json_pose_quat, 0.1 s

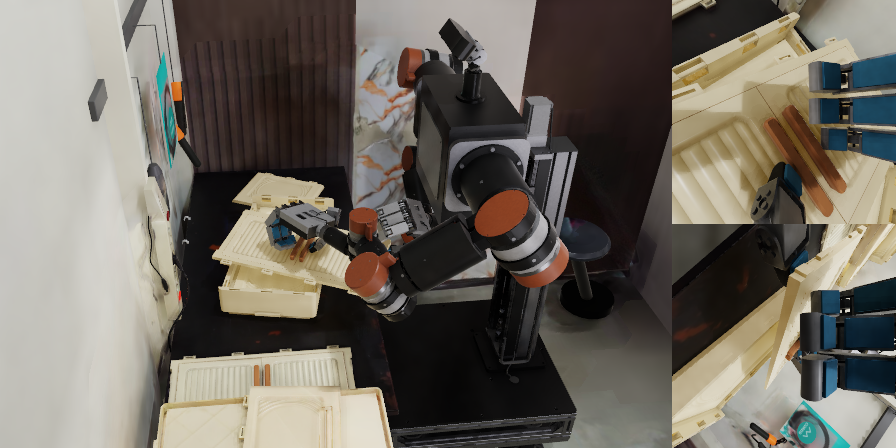R 208 -36 139, 84 -9 -54, -54 -14 -83, 0, tips -98 -70 133, -89 -96 125, -49 -85 86, -25 -100 81. L 425 -45 152, 18 1 -98, 91 -39 16, 21, tips -100 65 136, -100 116 135, -60 109 119, -32 119 108. Camera 501 1559 1322, -9 -82 -56, -99 11 0
{"right": {"position": [0.208, -0.036, 0.139], "rotation": [0.285, -0.646, 0.592, -0.388], "gripper": 0.000, "thumb": [-0.098, -0.070, 0.133], "index": [-0.089, -0.096, 0.125], "middle": [-0.049, -0.085, 0.086], "ring": [-0.025, -0.100, 0.081]}, "left": {"position": [0.425, -0.045, 0.152], "rotation": [0.045, 0.829, 0.551, 0.081], "gripper": 0.021, "thumb": [-0.100, 0.065, 0.136], "index": [-0.100, 0.116, 0.135], "middle": [-0.060, 0.109, 0.119], "ring": [-0.032, 0.119, 0.108]}}

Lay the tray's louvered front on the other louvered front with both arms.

{"right": {"position": [0.210, -0.031, 0.140], "rotation": [0.289, -0.652, 0.586, -0.385], "thumb": [-0.098, -0.069, 0.133], "index": [-0.089, -0.096, 0.126], "middle": [-0.049, -0.084, 0.085], "ring": [-0.025, -0.099, 0.080]}, "left": {"position": [0.427, -0.035, 0.152], "rotation": [0.045, 0.825, 0.558, 0.082], "gripper": 0.020, "thumb": [-0.100, 0.066, 0.136], "index": [-0.100, 0.116, 0.136]}}
